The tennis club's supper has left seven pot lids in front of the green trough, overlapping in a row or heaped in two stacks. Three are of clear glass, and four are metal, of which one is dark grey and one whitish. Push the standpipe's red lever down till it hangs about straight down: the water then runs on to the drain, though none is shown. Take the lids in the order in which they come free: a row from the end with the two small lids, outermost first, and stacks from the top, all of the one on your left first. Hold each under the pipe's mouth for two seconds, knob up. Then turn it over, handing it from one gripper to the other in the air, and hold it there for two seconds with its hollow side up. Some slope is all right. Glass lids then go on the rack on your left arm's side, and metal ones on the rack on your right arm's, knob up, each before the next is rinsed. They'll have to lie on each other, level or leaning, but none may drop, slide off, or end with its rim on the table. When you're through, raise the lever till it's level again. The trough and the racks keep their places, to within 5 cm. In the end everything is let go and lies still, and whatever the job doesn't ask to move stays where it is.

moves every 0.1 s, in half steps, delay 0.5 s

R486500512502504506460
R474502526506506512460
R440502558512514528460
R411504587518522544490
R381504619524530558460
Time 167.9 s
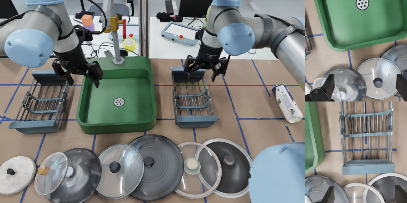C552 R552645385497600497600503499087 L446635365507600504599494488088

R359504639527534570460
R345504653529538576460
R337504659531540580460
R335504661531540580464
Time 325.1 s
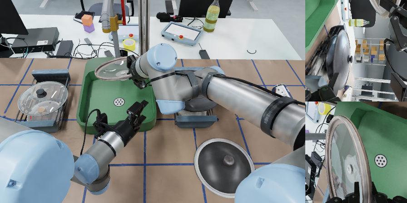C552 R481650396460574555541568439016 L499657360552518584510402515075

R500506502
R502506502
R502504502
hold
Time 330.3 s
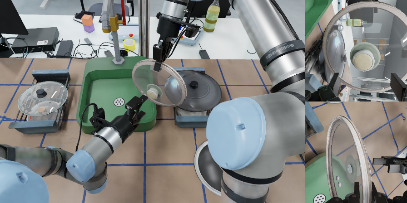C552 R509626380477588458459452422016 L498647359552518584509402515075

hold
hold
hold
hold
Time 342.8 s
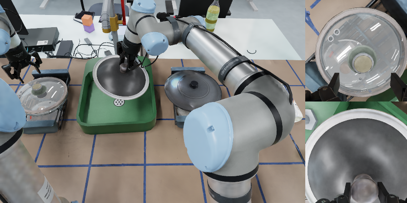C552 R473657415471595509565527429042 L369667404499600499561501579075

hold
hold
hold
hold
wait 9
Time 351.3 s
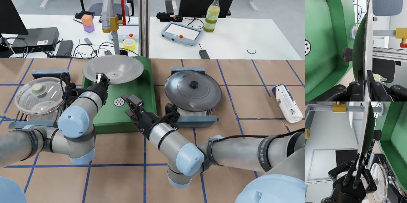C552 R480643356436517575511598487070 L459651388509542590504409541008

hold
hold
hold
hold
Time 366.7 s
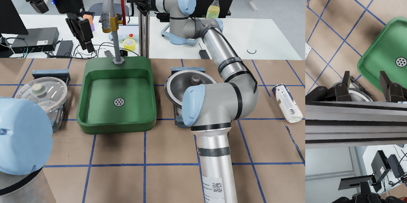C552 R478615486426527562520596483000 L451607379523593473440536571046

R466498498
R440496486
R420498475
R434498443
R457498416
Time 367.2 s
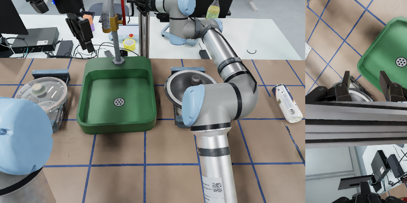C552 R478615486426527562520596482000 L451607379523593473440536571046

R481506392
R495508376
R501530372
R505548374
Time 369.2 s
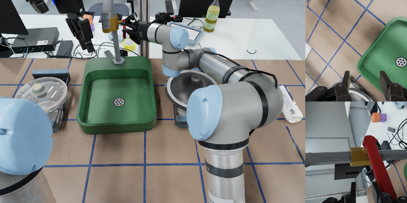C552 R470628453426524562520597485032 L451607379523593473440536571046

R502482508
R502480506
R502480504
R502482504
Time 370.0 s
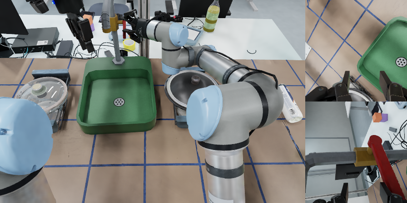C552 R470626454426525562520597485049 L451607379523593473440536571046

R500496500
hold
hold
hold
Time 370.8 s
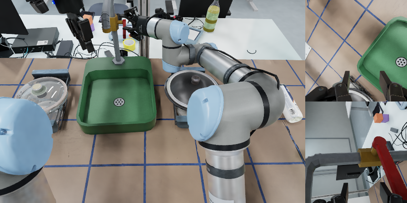C552 R470623454426524562519597485049 L451607379523593473440536571046

R580486497
R600486493
R612488489
R602490489
R588492489
R560496492
R538498494
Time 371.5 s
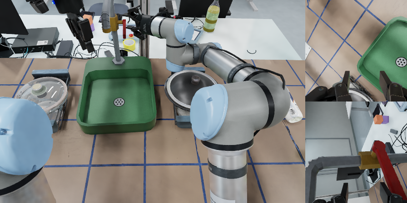C552 R475622454426524562519597485049 L451607379523593473440536571046

R520500496
R510502498
R506502500
hold
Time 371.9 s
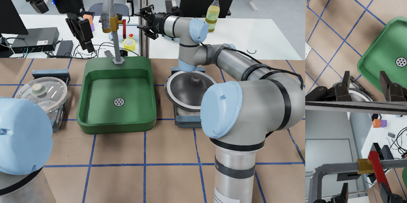C552 R487620453426524562519597485049 L451607379523593473440536571046

hold
hold
hold
hold
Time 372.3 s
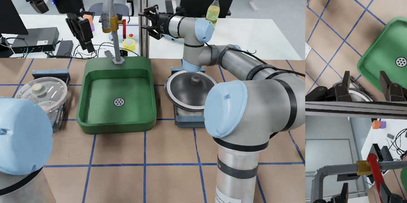C552 R491620452426524562519597485049 L451607379523593473440536571046

hold
hold
hold
hold
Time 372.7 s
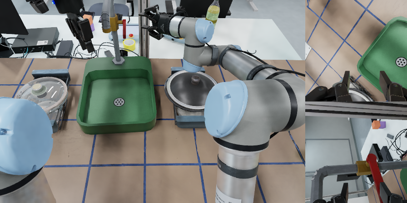C552 R491620452426524562519597485049 L451607379523593473440536571046

hold
hold
hold
hold
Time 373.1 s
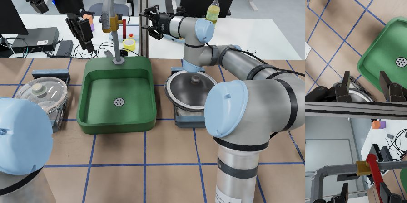C552 R491620452426524562519597485049 L451607379523593473440536571046

hold
hold
hold
hold
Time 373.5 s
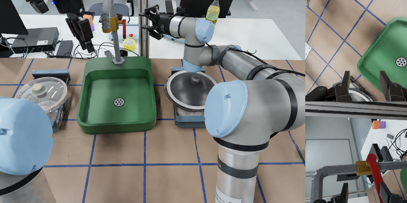C552 R491620452426524562519597485049 L451607379523593473440536571046

done
